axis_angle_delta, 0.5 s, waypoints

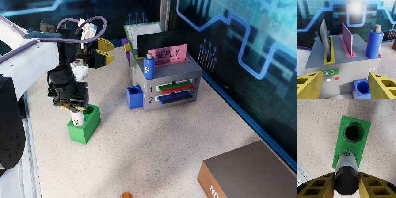R 193 48 142, 11 22 -97, 88 -48 -1, 26. L 355 200 201, 95 -31 -9, -31 -95 0, 56. Camera 160 -514 658, 32 67 -67, 91 -41 3

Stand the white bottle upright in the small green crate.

right position: 0.1 0.1 -0.5; rotation: -0.86 0.21 0.46 0.6; gripper: 0.0
left position: 0.0 0.0 0.0; rotation: 0.50 0.86 -0.06 0.1; gripper: 5.8
